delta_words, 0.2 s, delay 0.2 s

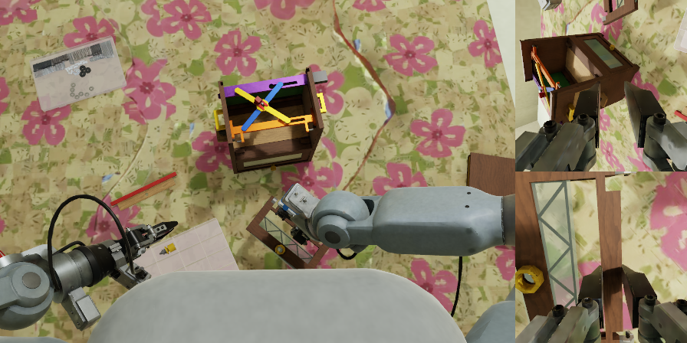R 92 1104 163, -16 98 11, 61 1 79, 17. L -166 925 134, 64 62 45, -52 78 -35, 20. Camera 1200, 0 97 26, 100 0 0

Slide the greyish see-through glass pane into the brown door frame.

R right 13 down 43 tipnear 3 ccw 7 tipright 6 close 17 L left 24 down 18 away 19 tipnear 7 ccw 7 tipleft 2 open 1
